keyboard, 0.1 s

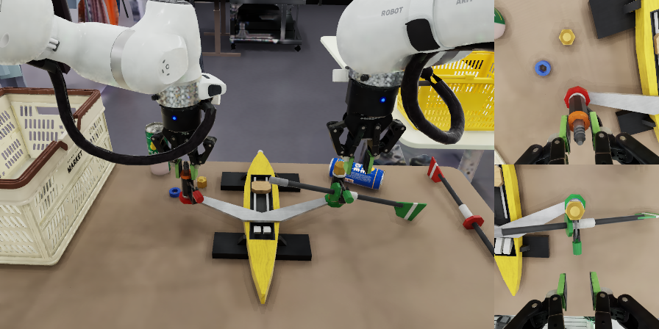R 211 390 579, 0 100 -1, 100 0 8, 33. L -125 469 665, 0 100 0, 98 0 -19, 27. Camera 585, 1 56 83, 100 -2 0

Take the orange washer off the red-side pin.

R> x1 L> r7 x27
